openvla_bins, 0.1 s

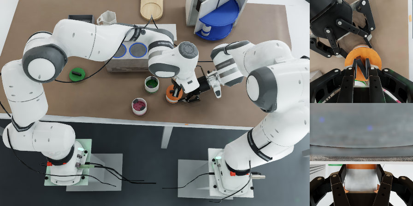R 113 -41 1180, -88 37 30, 25 90 -35, 64. L 103 -58 1123, -3 36 93, -29 89 -35, 21. Camera 1094, 1 -37 -93

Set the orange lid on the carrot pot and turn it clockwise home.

128 128 128 127 128 127 71 128 128 128 128 128 128 0
